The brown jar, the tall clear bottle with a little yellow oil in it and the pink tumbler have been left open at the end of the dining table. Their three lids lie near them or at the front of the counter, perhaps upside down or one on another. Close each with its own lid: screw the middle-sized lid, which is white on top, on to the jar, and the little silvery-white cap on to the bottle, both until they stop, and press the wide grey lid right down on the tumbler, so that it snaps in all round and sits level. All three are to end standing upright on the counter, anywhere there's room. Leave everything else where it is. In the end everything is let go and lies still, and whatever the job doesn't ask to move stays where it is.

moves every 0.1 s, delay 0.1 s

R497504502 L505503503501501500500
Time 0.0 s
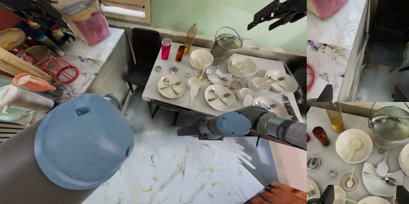C567 R612559363502587548600500495087 L390556368500587549600502497087

R493508503498499500500 L509506505501502499500
R491511504 L512508507502503499500
R490511504497499500500 L512508507502502499500
R490511504 L512508508502502499500
R490512505498499500500 L513508508502502499500
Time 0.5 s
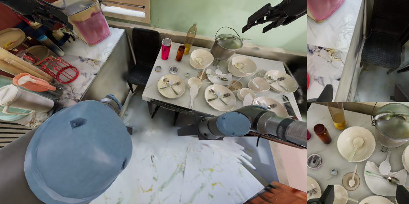C567 R608563364501589546600500496087 L395560370503586551600501494087

R491512505498499500500 L513508507502503499500
R490512505497499500500 L513509507502503498500
R490512505 L513508507502503498500
R490512504498499499500 L513508508502503499500
R492510504 L510507507
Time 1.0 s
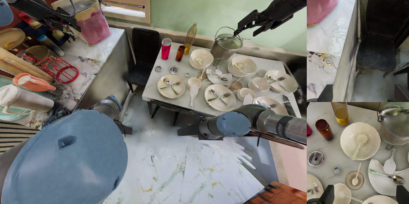C567 R604568366501590543600500498087 L401563374507584554599499489087

R492510504498499500500 L510507506502502499500
R491511504498499500500 L510507506502502498500
R490512504497499500500 L513509507502503498500
R490512504 L513508508502503499500
R491512505498500500500 L513509508502503499500
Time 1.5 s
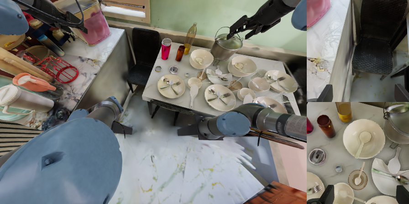C567 R600573368501592540600499499087 L406567376510582556599498485087

R489512505498499500500 L513508508502502499500
R490512505 L513509507502502499500
R490512504497499500500 L512509507502502499500
R493508503 L508506505
R493508503 L508505506501502499500
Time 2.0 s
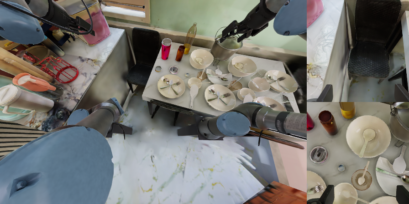C567 R596578370501593537600499500087 L411570380513580558598497482087

R492508503499499500500 L510506506502502499500
R490512505 L513509507502503499500
R490512505498499500500 L513509507502503499500
R490512505498499500500 L512509508502503499500
R490512504 L512508508502503498500
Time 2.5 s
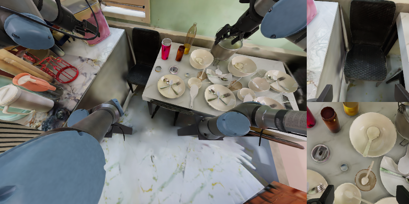C567 R592582372500594535600499501087 L416573382517578560597496478087

R489512504498499500500 L513508507502503498500
R490513504 L513508507502503498500
R493508503498500500500 L509506505
R493508503498500500500 L509506505
R492508503 L510507506501502499500
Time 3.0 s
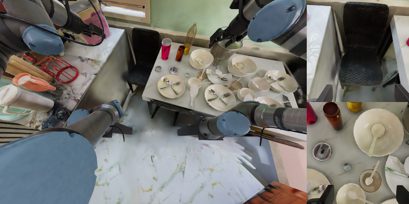C567 R589587373500595532600499502087 L421576385521576561597494475087

R490511505498499500500 L513509507502503499500
R490511505 L512509508502503499500
R490513505498499499500 L513508507502502499500
R490512504 L512509508502502499500
R490512504498499500500 L513509507502503499500
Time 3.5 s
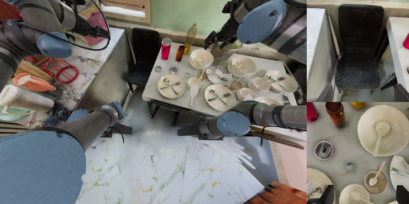C567 R584592375500595530600499503087 L426580388524574563595494471087

R490512504 L513509507502503499500
R493508503 L509506504
R493508503499499499500 L508506505501502499500
R493509504498499499500 L509506506501502499500
R490512505 L513509508502503499500
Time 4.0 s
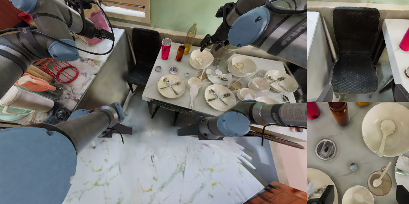C567 R581596377500596528600498504087 L431583391527572563594493467087

R490511505498500500500 L513509507502502499500
R489511504 L513509507502503498500
R490512504498499500500 L513508507502503498500
R489511505 L513508507502503499500
R490512505498499500500 L513509507502502499500
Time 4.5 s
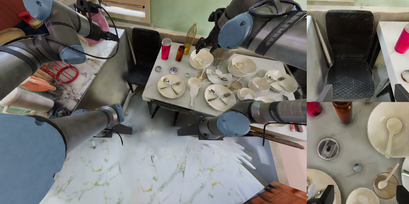C567 R577601379500597525600499505087 L437587394532569565593492463087

R493508503 L508506505
R493508503 L509506505501502499500
R491508504499499500500 L510506505501502499500
R489512505 L513508507502503499500
R490511504498499500500 L513509507502503499500
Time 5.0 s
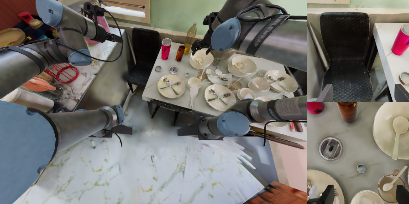C567 R573606381500597523600498506087 L441590397534568565591492460087

R490510505498500500500 L513509507502503499500
R490512504 L513509507502503499500
R489511505498499500500 L513509507502502499500
R489511505 L513509507502503499500
R493508503 L509506505
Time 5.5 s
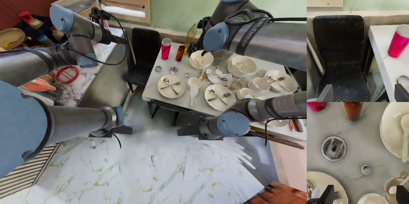C567 R569611383500598520600499507087 L447594400538565566590492456087

R493507503499500500500 L508505505501502499500
R492509503 L510506506502502499500
R490512505498499500500 L513508507502502498500
R489511505 L513509507502503498500
R490511505498499500500 L513509507502503499500
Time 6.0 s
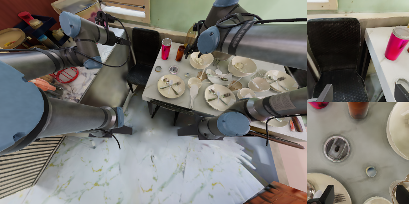C567 R565615385500598518600499508087 L452597403542562566588491453087

R489511505 L513509507502503499500
R490512505498499500500 L513509507502502499500
R489511505 L513509507501502499500
R493507503498499500500 L509506504
R493507503 L509505505501502499500
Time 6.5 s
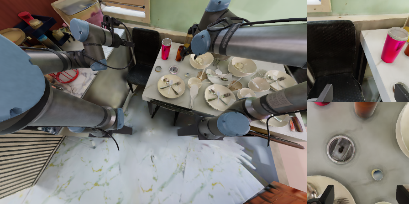C567 R561620387500599516600499509087 L457601405545560566586491449087

R493509503498499500500 L509505506502502499500
R491512505 L513508508502503499500
R490512504498499500500 L513508507502503499500
R489511505 L513508508502503499500
R489511505498499500500 L513508507502503498500
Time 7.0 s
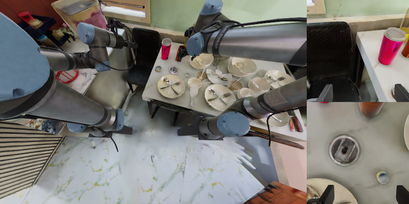C567 R557625388500599513600499510087 L462604408548557566584492446087

R489511505 L513508508502502499500
R490511505498499500500 L513508507502502499500
R493508503 L509505505
R494508503498500500500 L508505505502502499500
R493509503 L510505506502502499500
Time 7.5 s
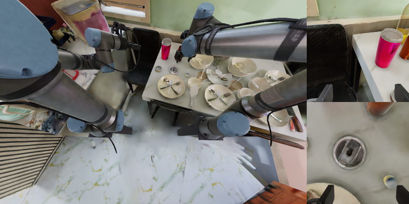C567 R554629390500599511599499511087 L467607411551555566582492443087

R491513504498499500500 L513508508502503498500
R491513504498499500500 L513508508502503499500
R491513504497499500500 L513508508502503499500
R491512504 L513508507502503499500
R490512505498499500500 L513508507502503498500
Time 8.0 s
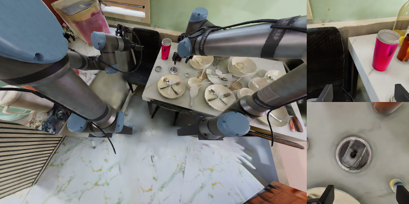C567 R550635392500600507599499511087 L472610414555552565579492440087

R491512505 L513508507502503498500
R493508503 L509505505
R495508502499499500500 L509505505502501500500
R496509501 L510506506502502499500
R495512502498499500500 L513509508502503499500
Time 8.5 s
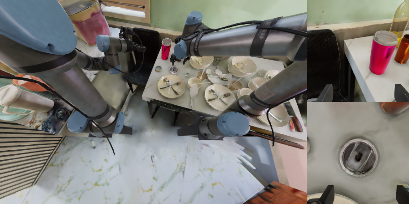C567 R548640393500600505599499513087 L477613417558549565577493437087

R495512502498499500500 L512508508502503499500
R495513502 L513508507502502499500
R496512502498499500500 L513508507502502499500
R495512503 L513509507502503499500
R495512502498499500500 L513508508502503499500
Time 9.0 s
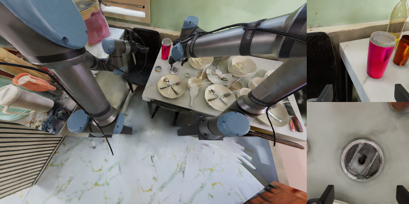C567 R546645394500600502599500514087 L483617420561546564574493434087

R497508502 L509505505
R498504501 L509505505501502499500
R499503501 L510506505502502499500
R499504501 L513509507502503499500
R499505501 L513509507502503499500
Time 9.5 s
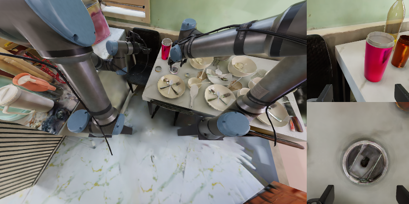C567 R545648394500600501599500515087 L487620422564543563572494431087

R499504500499500500500 L513508507502503499500
R499505499 L513508507502503499500
R499504500 L513508507502502498500
R500505501 L513509508502502498500
R500503500 L509506505
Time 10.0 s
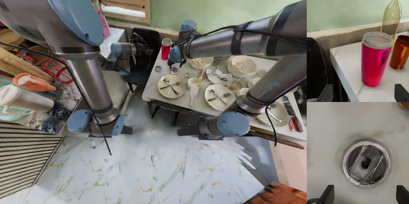C567 R545650394500600500599500515087 L493624426568540562569495428087

L509506505502502500500
L510506505502502499500
L513509507502503499500
L513509507502503499500
L513509507502503499500
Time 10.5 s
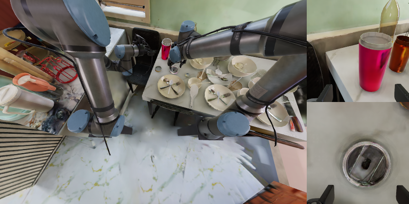C567 R545650394500600500599500515087 L498627428570537561567496426087

L513508507502503499500
L513508507502503499500
L513508507502503499500
L509506504
L509506504501502499500
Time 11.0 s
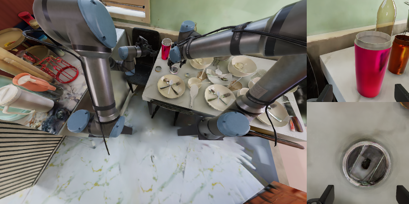C567 R545650394500600500599500515087 L503630431573534559563497423087

L510507505501502499500
L512508507502502499500
L511507506502502499500
L510506505
L509506504501502499500
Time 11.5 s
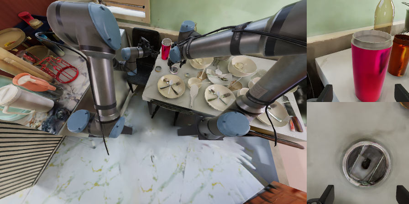C567 R545650394500600500599500515087 L507633434575532557561498421087

L508506504
L507505504501502499500
L507505503
L506504503501502499500
L505504503
